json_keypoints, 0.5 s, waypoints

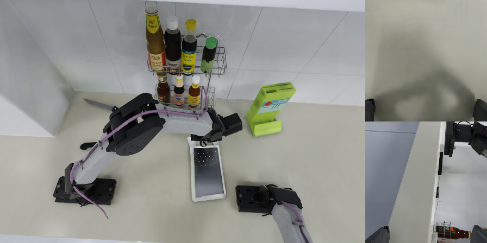R -180 -121 2, 44 89 -11, 0 12 99, 58. L 256 -104 14, 48 4 -88, 7 -100 -1, 70. Camera -110 -12 716, 51 0 -86, 4 -100 3
{"right": {"points": [-232.9, -228.0, 15.6, -179.9, -126.0, -36.3, -179.7, -116.4, 40.7]}, "left": {"points": [198.2, -108.5, 119.4, 258.9, -148.7, 14.0, 253.0, -59.2, 14.6]}}

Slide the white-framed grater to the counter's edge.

{"right": {"points": [-232.9, -228.0, 15.6, -179.9, -126.0, -36.2, -179.7, -116.4, 40.6]}, "left": {"points": [163.0, -112.0, 126.6, 204.6, -154.9, 13.2, 203.9, -65.1, 14.6]}}
